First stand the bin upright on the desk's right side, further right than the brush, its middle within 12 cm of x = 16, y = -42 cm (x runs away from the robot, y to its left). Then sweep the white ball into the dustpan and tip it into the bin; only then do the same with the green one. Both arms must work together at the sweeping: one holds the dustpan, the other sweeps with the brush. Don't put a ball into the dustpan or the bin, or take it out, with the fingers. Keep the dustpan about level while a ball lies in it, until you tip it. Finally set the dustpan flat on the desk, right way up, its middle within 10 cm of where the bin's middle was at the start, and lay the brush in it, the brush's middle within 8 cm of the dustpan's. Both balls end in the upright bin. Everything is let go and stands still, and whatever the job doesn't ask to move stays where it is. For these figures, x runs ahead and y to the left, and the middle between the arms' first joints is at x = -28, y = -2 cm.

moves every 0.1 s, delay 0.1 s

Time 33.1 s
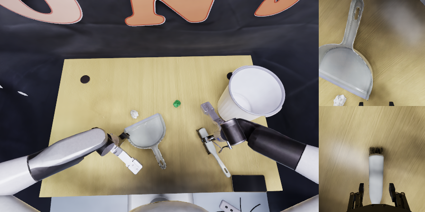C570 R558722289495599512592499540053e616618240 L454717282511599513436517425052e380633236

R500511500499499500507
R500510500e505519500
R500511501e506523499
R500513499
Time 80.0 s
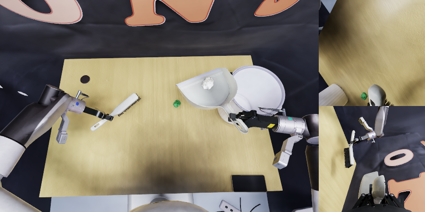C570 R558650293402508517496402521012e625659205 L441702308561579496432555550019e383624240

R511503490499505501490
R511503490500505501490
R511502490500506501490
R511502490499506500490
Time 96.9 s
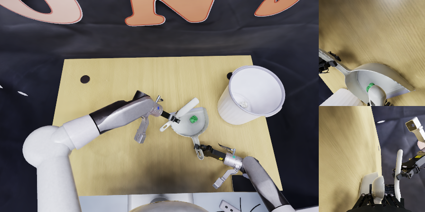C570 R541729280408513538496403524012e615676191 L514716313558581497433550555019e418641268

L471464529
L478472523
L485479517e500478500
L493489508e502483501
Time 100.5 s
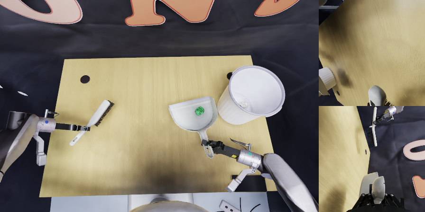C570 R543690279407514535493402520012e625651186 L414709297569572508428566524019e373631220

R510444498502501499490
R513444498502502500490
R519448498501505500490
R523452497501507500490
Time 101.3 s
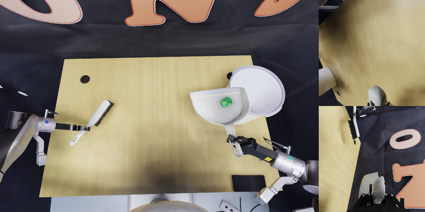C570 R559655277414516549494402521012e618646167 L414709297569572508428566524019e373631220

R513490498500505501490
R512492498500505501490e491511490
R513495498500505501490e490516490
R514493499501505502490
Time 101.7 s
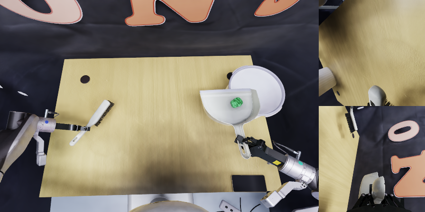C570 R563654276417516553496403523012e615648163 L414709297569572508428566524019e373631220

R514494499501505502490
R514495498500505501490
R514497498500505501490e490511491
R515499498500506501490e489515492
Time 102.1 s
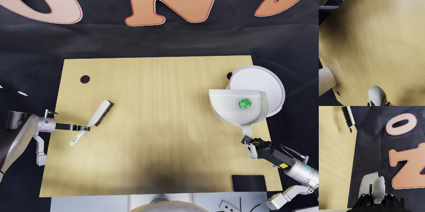C570 R569654275421516559498403525012e611651159 L414709297569572508428566524019e373631220

R515497499500506502490
R514498499500505502490
R514500499500505502490
R514501498500505501490e491510494
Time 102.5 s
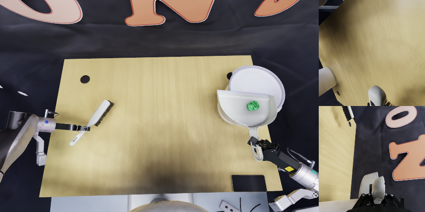C570 R574654275425515564502403525012e608654157 L414709297569572508428566524019e373631220

R514501497499505501490e491511495
R514498499500505502490
R513489508496505504490
R512479517491505507490
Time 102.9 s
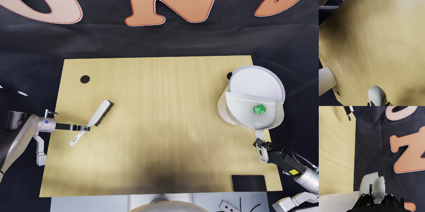C570 R580655275429516568505404528012e607655156 L414709297569572508428566524019e373631220

R506473524487504507490
R502470529486504508490e524489527
R499469530486505508490e523499532
R498464531488506509490
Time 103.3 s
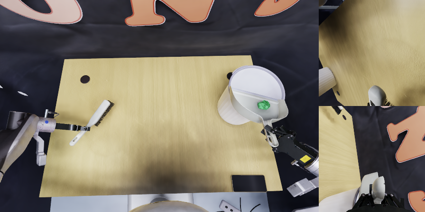C570 R583645285432522570519414546012e615648163 L414709297569572508428566524019e373631220

R498467530489506509490
R499471530488506509490
R500473529488507509490e516497536
R500473528488508509490e514498537
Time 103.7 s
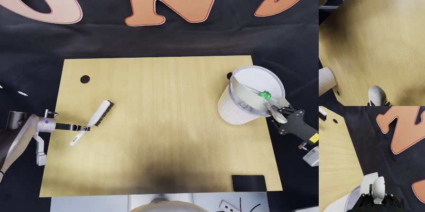C570 R584633299437529572538430561012e623644178 L414709297569572508428566524019e373631220

R500470527490509509490
R501471526490509509490
R502474525490509509490
R503476525490510509490
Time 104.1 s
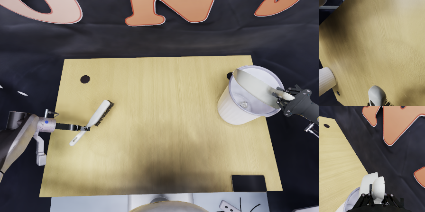C570 R586624310444534575556448565012e627641191 L414709297569572508428566524019e373631220

R503477523490510509490
R503478522491510509490
R503480519492510508490
R503482516493508507490
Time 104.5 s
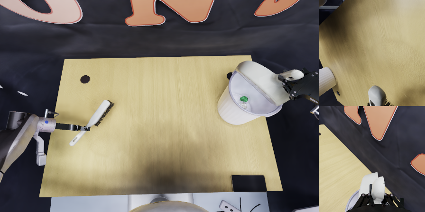C570 R588617319451539578572467561012e629637202 L414709297569572508428566524019e373631220

R501487508497504504490
R499493502
R500496499
R500496499
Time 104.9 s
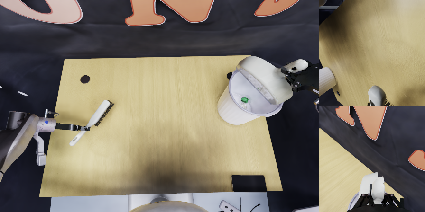C570 R588615321453540578575471560012e629635207 L414709297569572508428566524019e373631220

R500496499
R500497499
R499498500
hold
hold
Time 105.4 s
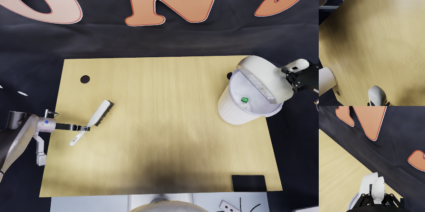C570 R589614321453540579575471560012e629635207 L414709297569572508428566524019e373631220

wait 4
R502500501e500500499
R506502503502501497490e500501499
R511506508504503493490e500502497
R516508510506504490490e500504496
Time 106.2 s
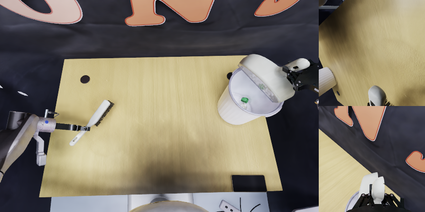C570 R590614322455539580575467558012e629635207 L414709297569572508428566524019e373631220

R520508511508504488490e500505494
R522508512510504485490e500506494
R522510513511503482490e500508494
R520510513511502480490e500509494
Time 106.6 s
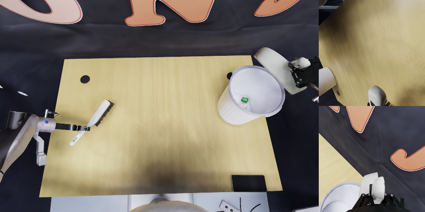C570 R598618328468536587568445548012e629637204 L414709297569572508428566524019e373631220

R517510512512501479490e500511494
R511511510513498478490e499513494
R503513509512496477490e499514495
R495515508512494476490e498515497
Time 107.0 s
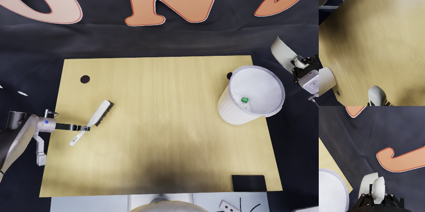C570 R604623334479528594541416534012e628642202 L414709297569572508428566524019e373631220

R484517506512490475490e498516498
R474522504510488476490e498517500
R465524502510485476490e497518502
R456526498509482477490e497518504
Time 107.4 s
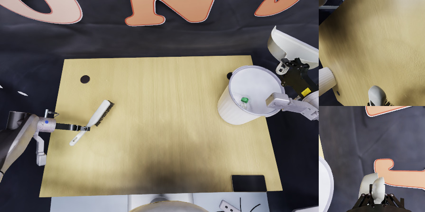C570 R596630336473522594506403524012e628647202 L414709297569572508428566524019e373631220

R449531495508481478490e496518505
R444532491508480478490e496517507
R442534487506478480490e496516509
R442535484505478481490e495515510
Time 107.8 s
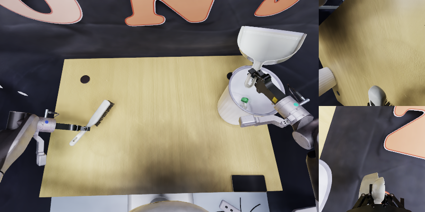C570 R575644333455523586467406508012e626654204 L414709297569572508428566524019e373631220

R445535481505479482490e495514511
R447533478504479484490e495513511
R453532478503480485490e496511511
R460528479502483487490e496508511
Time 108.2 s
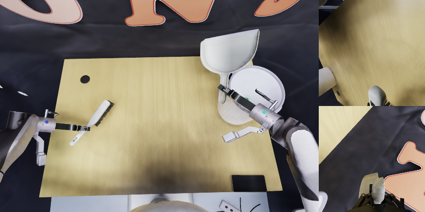C570 R553659325438533571444418489012e625659208 L414709297569572508428566524019e373631220

R468524480502486489490e497507509
R475520483502488491490e497506507
R482515487501491493490e498504506
R489508493500495496490e498502505
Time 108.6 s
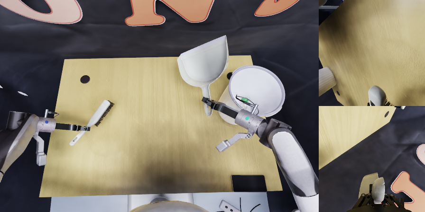C570 R540669316431543558434429474012e623662212 L414709297569572508428566524019e373631220

R495503497e499501502
R499502499
hold
hold
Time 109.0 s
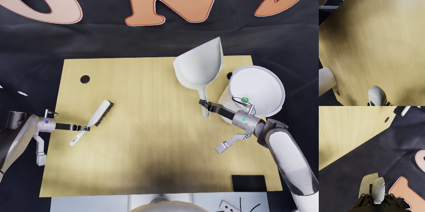C570 R539670316430543557434430473012e623662212 L414709297569572508428566524019e373631220

hold
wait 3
R498502501499500502490e499503501
R495509504497500505490e496509502
R490519508494502510490e492516504
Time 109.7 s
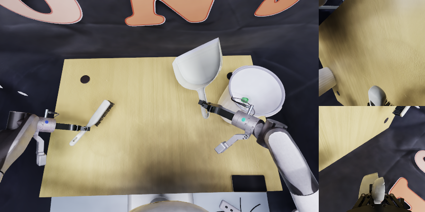C570 R538671316429543556436428473012e622664213 L414709297569572508428566524019e373631220

R482528510492503514490e488524505
R472538509489503517490e483530507
R461546508487502519490e477534510
R449551504486501520490e472536512
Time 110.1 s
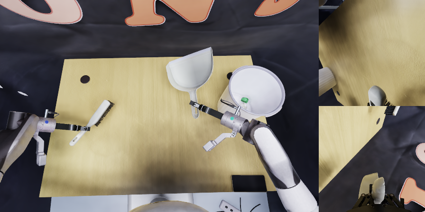C570 R529684319423534554452414485012e617673215 L414709297569572508428566524019e373631220

R435554497485500520490e467537514
R422555489485498518490e462536516
R411553479485496516490e457534517
R404546469487494514490e454530517
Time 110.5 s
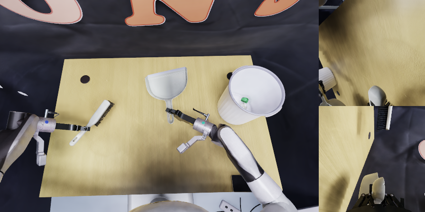C570 R497709316414522546479402507012e601689221 L414709297569572508428566524019e373631220

R400540458489492511490e453526517
R402532451491491508490e453521516
R407523446494491507490e455516515
R417516445496491505490e458511514
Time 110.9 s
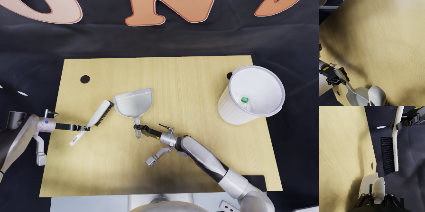C570 R458722297407515534491402518012e583698227 L414709297569572508428566524019e373631220

R430512447498490503490e463508512
R444506455500492502490e469505509
R460504467500494501490e477503507
R477502480501496501490e486501504
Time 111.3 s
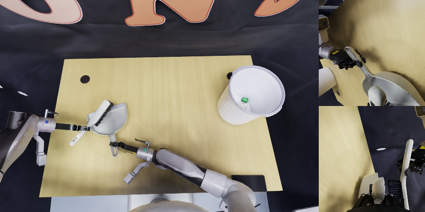C570 R434726278403512523493402520012e571701230 L414709297569572508428566524019e373631220

R492501494e495500502
R499502499
hold
hold
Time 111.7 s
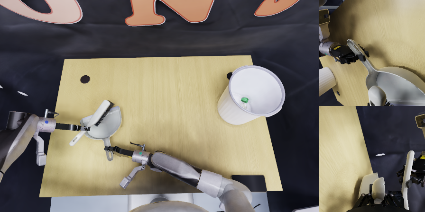C570 R432726276403511522493402518012e568701231 L414709297569572508428566524019e373631220

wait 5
R498505500 L500505499500498500490
R496510500 L501511499500496500490
R494512499 L501515498499495500490
R495508499 L501510498
R497504499 L501510498500498500490
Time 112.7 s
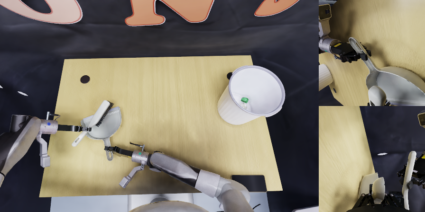C570 R431730276403511522493402518012e566702231 L414713296568572512427565520019e373632219

R498501499 L501513499500496500490
R498502498 L501516497499495500490
R498502498 L501514497499496500490
R499502499 L501513497
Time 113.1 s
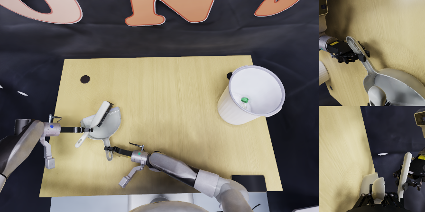C570 R430730276403511522493402518012e565702231 L414717297567572516426565516019e373633218

R499502499 L500513497500498500490
R500502498 L500514497500497500490
R500502498 L500513497
R500501498 L500511497499498500490
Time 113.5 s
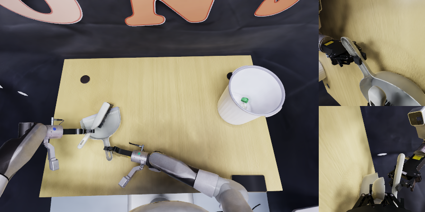C570 R430730276403511522493402518012e565702231 L415722296567572518426565514019e373634218

L500509498
L500509498
L500509498
L500508499
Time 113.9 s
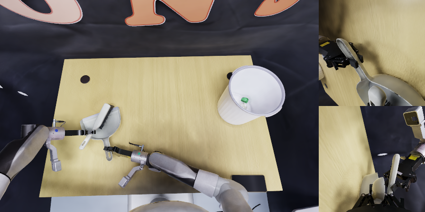C570 R430730276403511522493402518012e565702231 L415725296566572519425565513019e373635219

L500507499499499500490
L500507499
L499507499
L499506499
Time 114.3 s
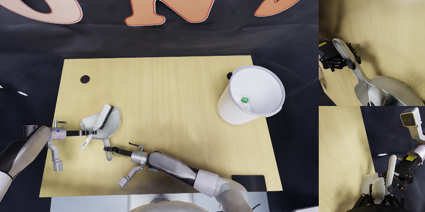C570 R430730276403511522493402518012e565702231 L415728296566572519425565512019e373635220

L499505499
L499505498
Re501498505 L499505499
Re501498505 L499506499
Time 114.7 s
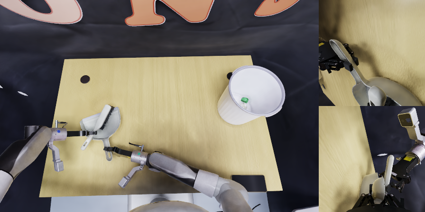C570 R430730276403511522493402518012e565702231 L415729296566572519425565512019e373636220

R500501502 L500506499
R500501502 L499506499
R500501502 L499506499
R500501502 L499506499
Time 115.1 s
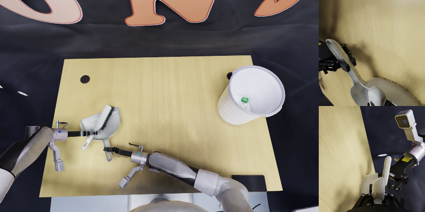C570 R430731276403511521493402518012e565701232 L415731296566572519425565512019e374636221

L500504498
L500502499
hold
hold
L499501499
L499501499
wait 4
R501500501499500500532 L500501500500499500521
R501500501499500500532 L500501500500499500521
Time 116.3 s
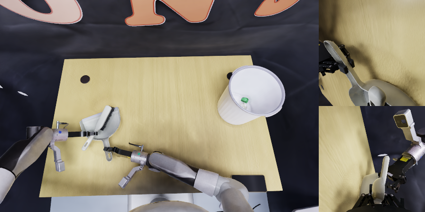C570 R430731276403511521493402519017e565701232 L415732296566572519425565511021e374636222

R500499500500500500525 L500500499500500500516
R499496499501500501508
R499496499
R499497499
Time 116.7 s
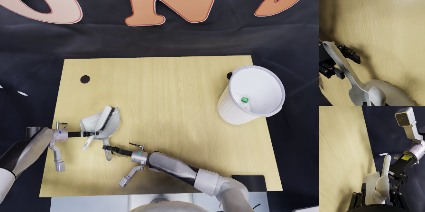C570 R430731276403511522493402518043e565701232 L415732296566572519425565511038e374636222

hold
hold
R505499498 L496496499
R510498497 L492491498
R514500497 L490488499
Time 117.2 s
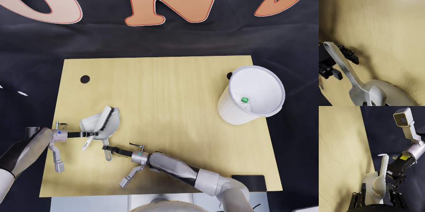C570 R432730275403511521493402518043e567701232 L413731295566573519425565511038e373636221

R509501499 L494492500
R507501500 L495492500
R508499499 L494489499502500499500
R510500499 L492486500503500499500
